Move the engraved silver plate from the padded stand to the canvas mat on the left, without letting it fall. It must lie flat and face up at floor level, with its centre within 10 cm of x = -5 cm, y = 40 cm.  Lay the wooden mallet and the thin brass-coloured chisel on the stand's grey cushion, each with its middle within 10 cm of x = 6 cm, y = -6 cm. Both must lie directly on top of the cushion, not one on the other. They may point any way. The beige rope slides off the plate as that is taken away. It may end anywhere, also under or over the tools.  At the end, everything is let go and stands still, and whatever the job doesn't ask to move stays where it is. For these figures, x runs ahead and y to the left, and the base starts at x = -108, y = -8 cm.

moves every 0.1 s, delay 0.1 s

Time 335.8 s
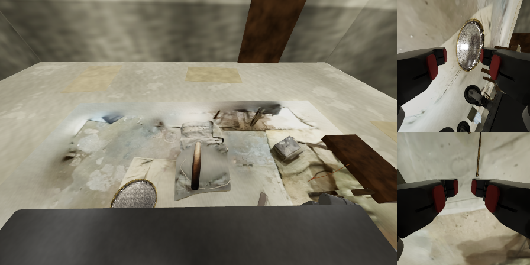C548 R650747271500600496526504596056e615633217 L363723265541565564537424554106e347613242 E500548

hold
hold
R500500500500500500506
hold
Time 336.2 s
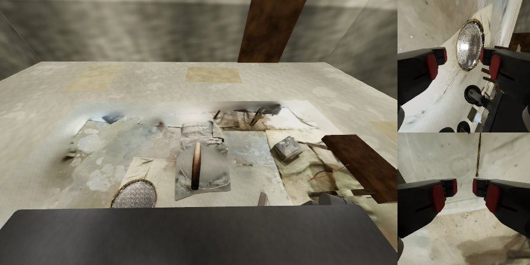C548 R650747271500600496526504596055e615633217 L363723265541565564537424554106e347613242 E500548

hold
R500500500500500500506
R500500500500500500506
hold
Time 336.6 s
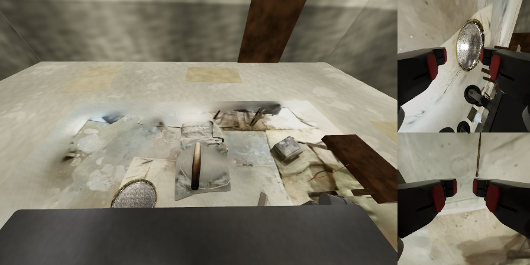C548 R650747271500600496526504596051e615633217 L363723265541565564537424554106e347613242 E500548

hold
R500500500500500500507
hold
hold
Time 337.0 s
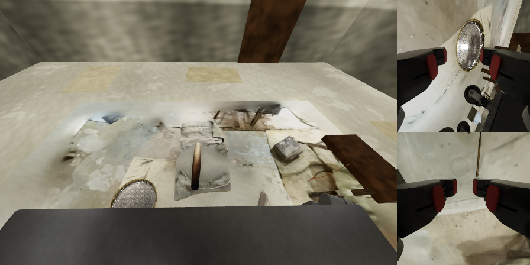C548 R650747271500600496526504596051e615633217 L363723265541565564537424554106e347613242 E500548

hold
R500501499500500500506
hold
hold
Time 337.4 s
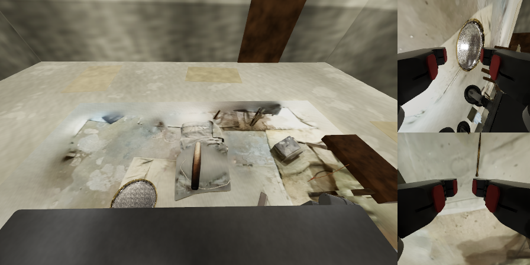C548 R650747271500600496526504596044e615633217 L363723265541565564537424554106e347613242 E500548

R500500500500500500505
R500500500500500500505
hold
hold
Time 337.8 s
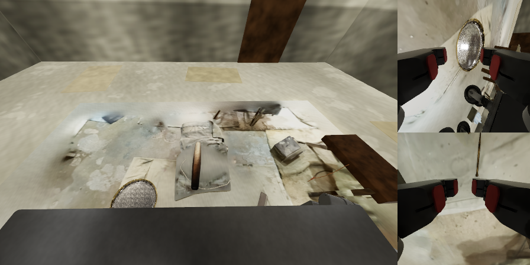C548 R650747271500600496526504596043e615633217 L363723265541565564537424554106e347613242 E500548

R500500500500500500508
hold
hold
R500500500500500500506
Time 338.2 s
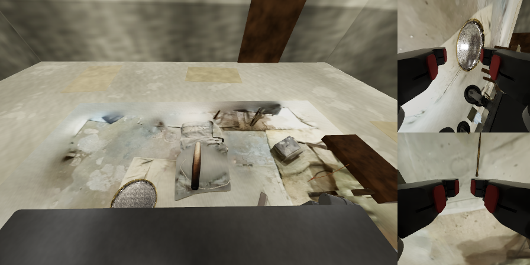C548 R650747271500600496526504596053e615633217 L363723265541565564537424554106e347613242 E500548

R500500500500500500505
hold
R500498499500500500511
R500496497500500500514
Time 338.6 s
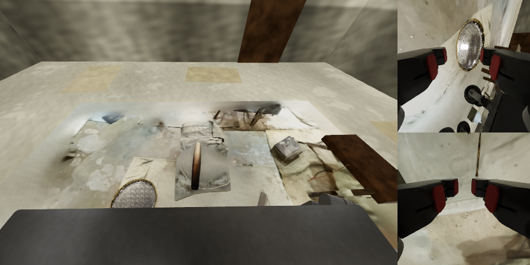C548 R650747271500600496526503596054e614632217 L363723265541565564537424554106e347613242 E500548

R499497496500500500520
R498499494501500500527
R498499495
R498499495
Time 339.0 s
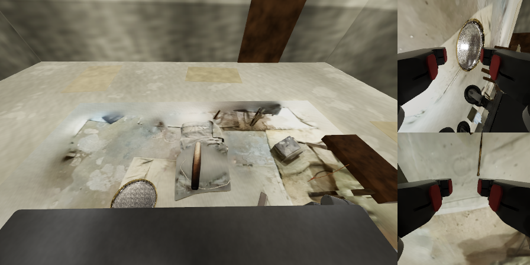C548 R650746268500600497526503596082e614632215 L363723265541565564537424554106e347613242 E500548

R499499497
R499499498500500499523
R499500496500500499525
R499500495
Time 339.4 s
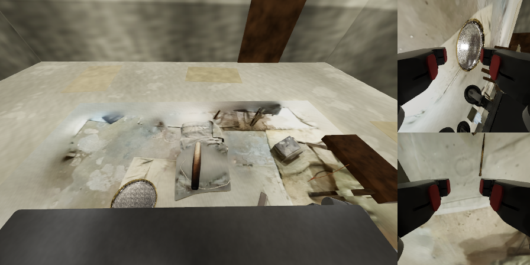C548 R649745267501600497526502597102e613632213 L363723265541565564537424554106e347613242 E500548

R499500495
R498500496
R499500497
R499500496500500501506
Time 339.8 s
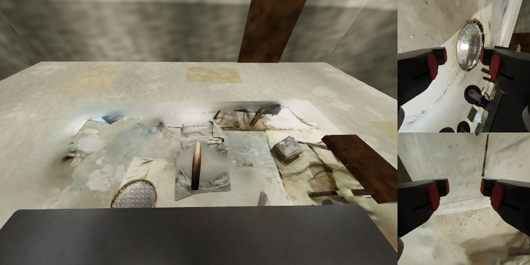C548 R649745266501600497526502597101e612631211 L363723265541565564537424554106e347613242 E500548

R499501496500500500506
R498501497
R500501499
hold
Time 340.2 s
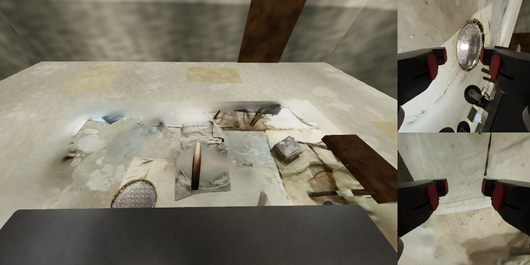C548 R649745264501600497526502597106e611631210 L363723265541565564537424554106e347613242 E500548

R500502500
R500502500
hold
hold
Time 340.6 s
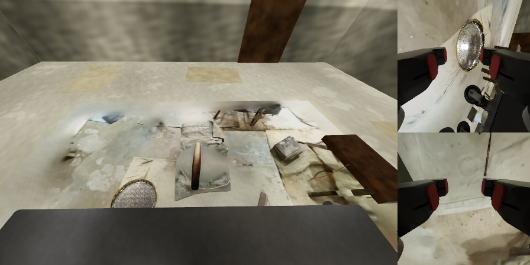C548 R649746265501600498526502597106e611631210 L363723265541565564537424554106e347613242 E500548

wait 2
R500501499
R500502498
R499502499
hold
R498501500
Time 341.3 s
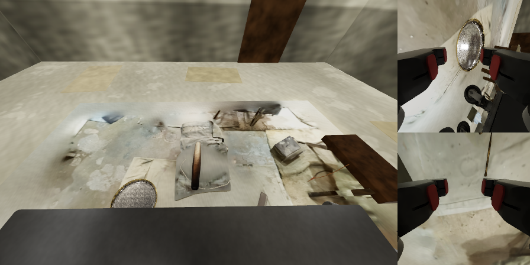C548 R648746264501600498526502597106e611631210 L363723265541565564537424554106e347613242 E500548

R497500500
R495500501
R494501501
R495500501
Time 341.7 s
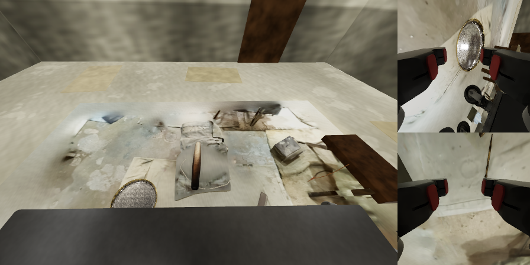C548 R647747265501600498526502597106e610631210 L363723265541565564537424554106e347613242 E500548

R495500501
R496501501
R496501501
R496500501
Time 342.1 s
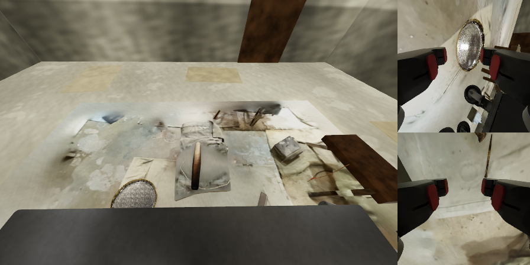C548 R645747265501600498526502597106e609631210 L363723265541565564537424554106e347613242 E500548

R496500501
R496500500
R496500500
R495500501
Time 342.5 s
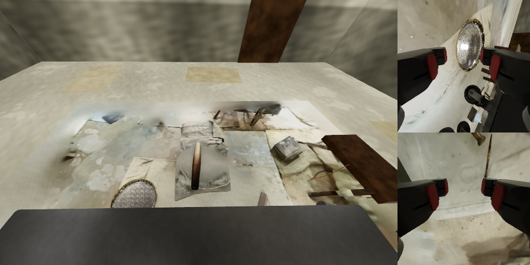C548 R643747266501600498526502597106e607631210 L363723265541565564537424554106e347613242 E500548

R496501501
R496501501
R496500501
R498500500
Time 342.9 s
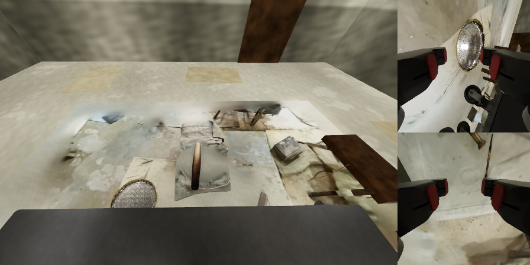C548 R642747266501600498526502596106e607631210 L363723265541565564537424554106e347613242 E500548

hold
hold
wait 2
R498500500
R496500501
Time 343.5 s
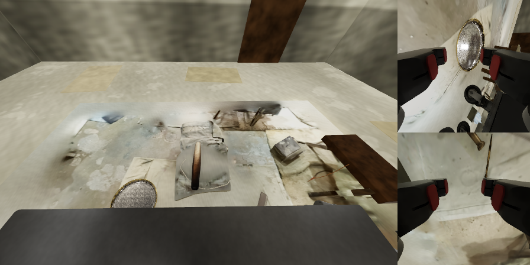C548 R641747266501600498526502596106e606631210 L363723265541565564537424554106e347613242 E500548

R494500502
R494500501
R495500501
R496500501
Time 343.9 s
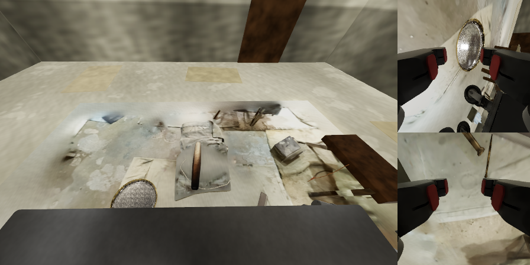C548 R638746267501600498525502597106e605631210 L363723265541565564537424554106e347613242 E500548

R496501501e505499496
R496501501e505498496
R496500500
R497500501
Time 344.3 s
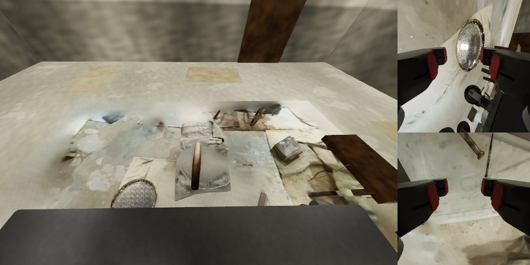C548 R637747267501600498526502597106e605631209 L363723265541565564537424554106e347613242 E500548

R498500501
R497500501
R496500501
R496500501
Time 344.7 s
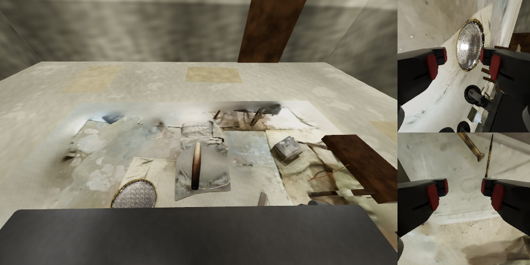C548 R635747267501600498525502597106e605631209 L363723265541565564537424554106e347613242 E500548

R497501500e505498496
R497501500e506498496
R497500500
hold
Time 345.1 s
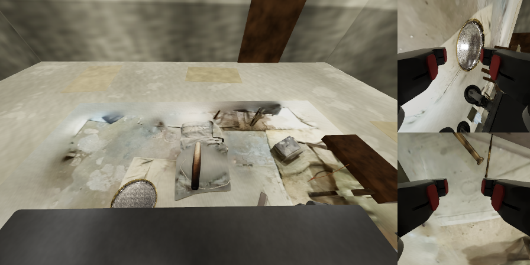C548 R634747268501600498526502596106e606630209 L363723265541565564537424554106e347613242 E500548

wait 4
R499499501
R498498501
R498495500
R497492499
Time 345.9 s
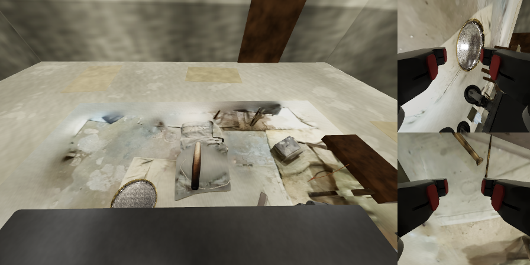C548 R634746268501600498526502596106e606630208 L363723265541565564537424554106e347613242 E500548

R496490496
R494489494e502496491
R496494496e505497493
R496497495
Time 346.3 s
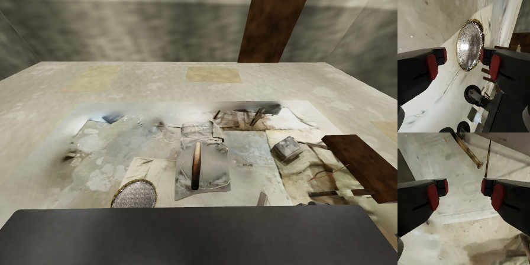C548 R631742266501600498526502596106e605629206 L363723265541565564537424554106e347613242 E500548

R496497494
R496497493
R495497494
R496499494
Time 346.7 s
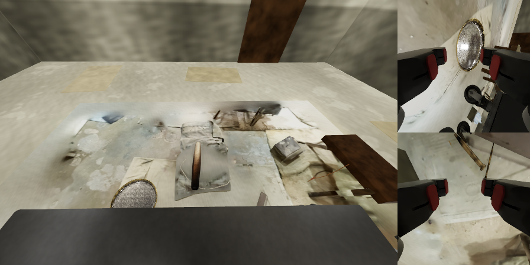C548 R630740264501600498526502597106e605628203 L363723265541565564537424554106e347613242 E500548

R496500495e504496491
R496500496e506496492
R497500496
R497500496
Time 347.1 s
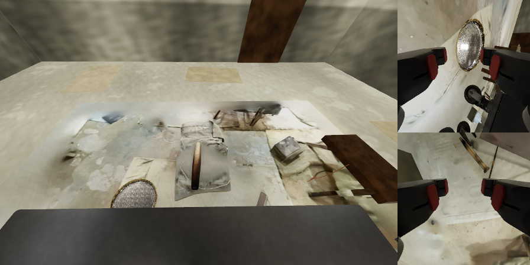C548 R628740262501600497525502597106e605627201 L363723265541565564537424554106e347613242 E500548

R497500496
R499501498
R498501498
R497501497e506496494
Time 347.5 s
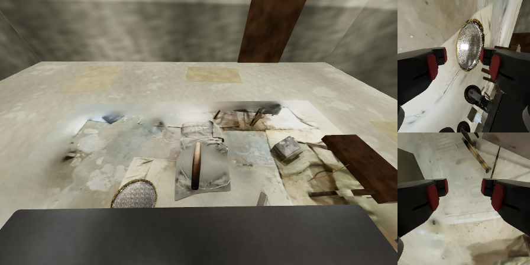C548 R627740261501600498525502597106e605626199 L363723265541565564537424554106e347613242 E500548

R497502496e507496493
R497502497
R498501497
R498502497
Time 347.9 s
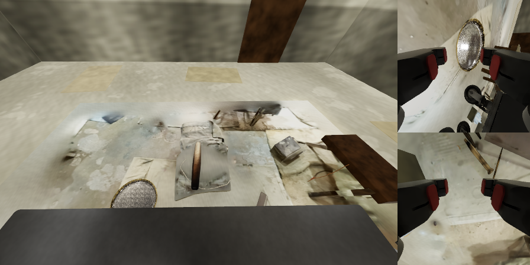C548 R626741259501600497525502597106e606625197 L363723265541565564537424554106e347613242 E500548

R498503498
R498504498
R499503498e506497496
Re507498497
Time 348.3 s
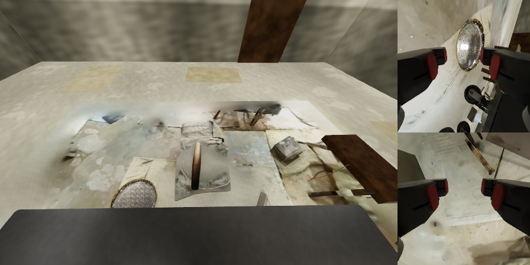C548 R625742259501600498526502597106e606624196 L363723265541565564537424554106e347613242 E500548

hold
hold
hold
R504499500500502500500
R508499500500505499500
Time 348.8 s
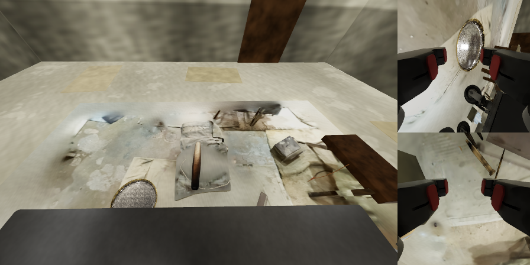C548 R625742259501600498526502596106e607624197 L363723265541565564537424554106e347613242 E500548

R508500503499507499500
R506501506499508499500
R504501506500506498500
R503501506500505498500
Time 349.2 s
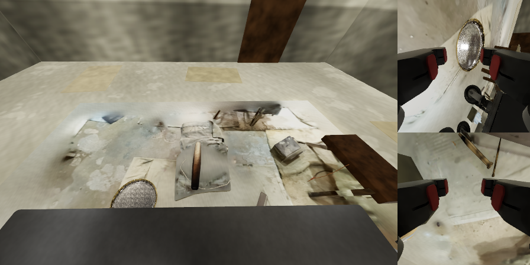C548 R629742260503600497536502593106e607626199 L363723265541565564537424554106e347613242 E500548

R502501506499506499500
R501502506499505499500
R502502505500504499500e505503506
R501501505500504499500e506502504
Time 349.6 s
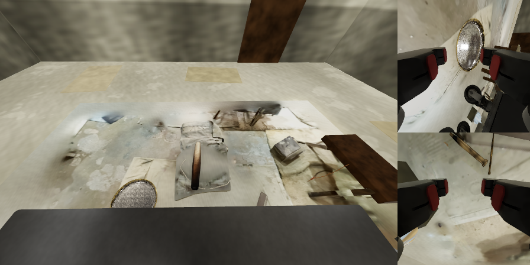C548 R629742263504600496543502590106e606627203 L363723265541565564537424554106e347613242 E500548

R501501503
R501502502499503500500
R501502503499503499500
R500502504500503499500
